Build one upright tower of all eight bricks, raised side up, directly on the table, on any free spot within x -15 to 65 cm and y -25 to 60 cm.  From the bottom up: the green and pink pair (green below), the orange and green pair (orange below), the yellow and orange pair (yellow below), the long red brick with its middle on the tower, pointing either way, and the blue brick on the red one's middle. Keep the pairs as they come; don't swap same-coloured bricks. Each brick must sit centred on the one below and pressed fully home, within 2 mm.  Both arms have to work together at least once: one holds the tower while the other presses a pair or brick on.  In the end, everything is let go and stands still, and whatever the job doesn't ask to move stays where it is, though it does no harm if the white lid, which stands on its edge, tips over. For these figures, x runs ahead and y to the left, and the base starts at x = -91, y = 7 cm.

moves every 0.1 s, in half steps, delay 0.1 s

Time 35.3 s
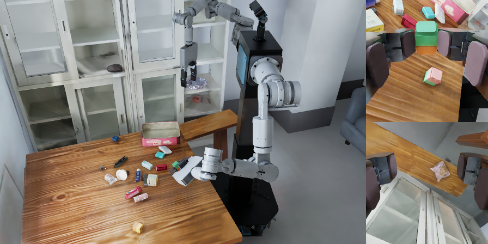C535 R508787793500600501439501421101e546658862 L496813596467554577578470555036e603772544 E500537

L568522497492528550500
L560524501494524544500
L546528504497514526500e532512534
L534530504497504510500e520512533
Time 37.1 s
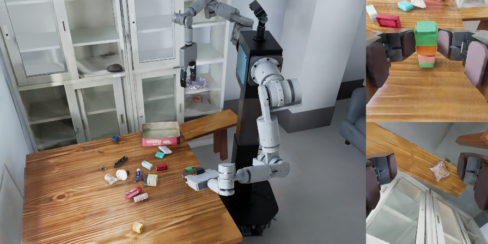C535 R507787793500600501439501421101e545658861 L509825601465548580592502540036e616777556 E500537

hold
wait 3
L502502498
L500502498
L500504502
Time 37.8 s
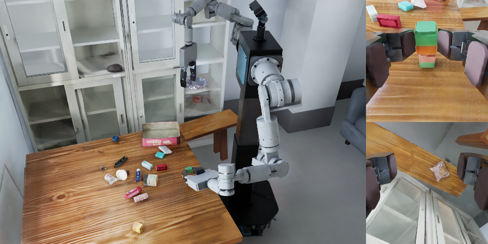C535 R507787793500600501439501421101e545658861 L509825601464548580592502540036e616778557 E500537

L500504504
L498504502
L498504502e487504511
L500504504e487506513
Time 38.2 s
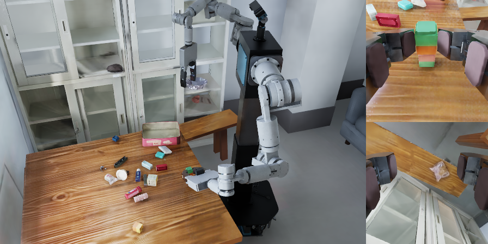C535 R507787793500600501439501421101e545658861 L510826601465548580592502539036e615778558 E500537

L498500504
L498502502
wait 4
L500500502
L500502504
L500502504
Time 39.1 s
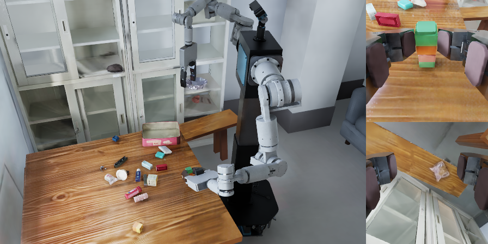C535 R507787793500600501439501421101e545658861 L509827602465548580592501540036e614779560 E500537

L500502504
L498504504
L500504502
Le489504511
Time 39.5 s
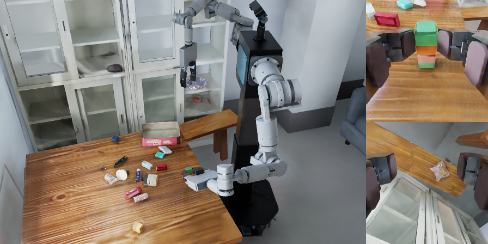C535 R507787793500600501439501421101e545658861 L509827603465548580592502540036e614779561 E500537

L500502500e487504511
L496502500
L500504500
L500504500
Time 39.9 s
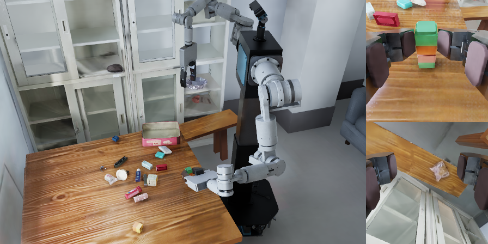C535 R507787793500600501439501421101e545658861 L509828603465548580592502539036e613779562 E500537

L500504500
L502504498
hold
Le489502509
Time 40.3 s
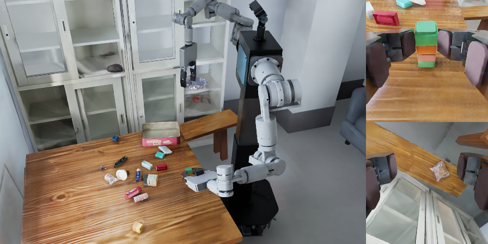C535 R507787793500600501439501421101e545658861 L509828603465548581592502539036e613779562 E500537

Le489502509
hold
hold
hold
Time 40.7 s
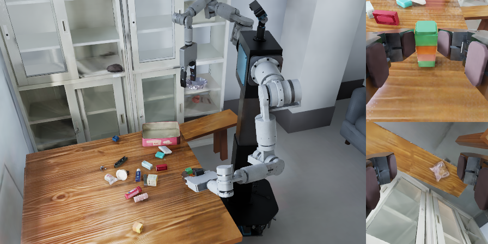C535 R507787793500600501439501421101e545658861 L509829603465548580592502539036e612780564 E500537

L500502500
hold
L500502502
hold
L500502500
L500504500
Le490502507
Le490502507
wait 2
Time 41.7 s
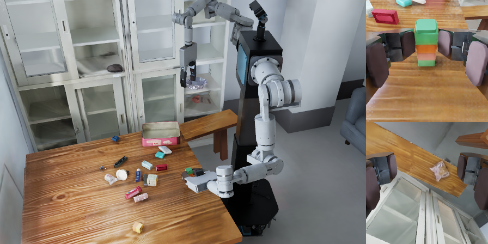C535 R507787793500600501439501421101e545658861 L509830603465548580592502540036e611780565 E500537

hold
L500498496500500500540
L502496494500500500540
L507492486502500500513
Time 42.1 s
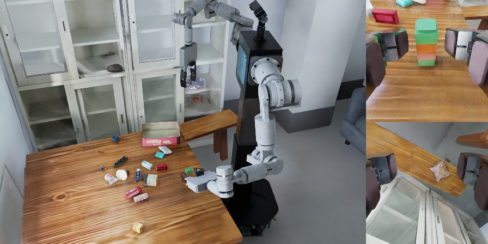C535 R507787793500600501439501421101e545658861 L509830602465548580592501540075e611780564 E500537

L509488478
L512484471
L514480465
L514482465e493496488
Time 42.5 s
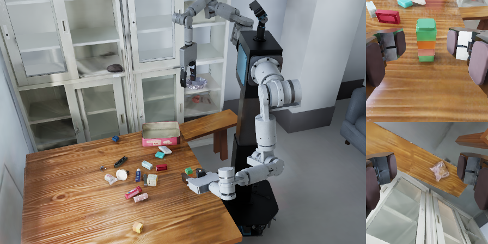C535 R507787793500600501439501421101e545658861 L512826596465547581592502539075e611779561 E500537

L514482469e490496491
L505490482
L500498494
hold
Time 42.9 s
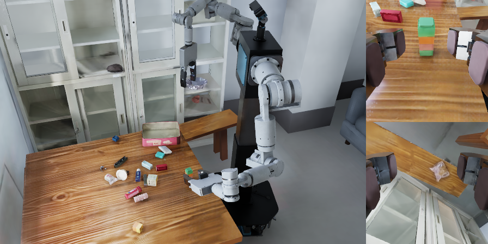C535 R507787793500600501439501421101e545658861 L514824592464547581592501540074e611778559 E500537

hold
hold
hold
hold
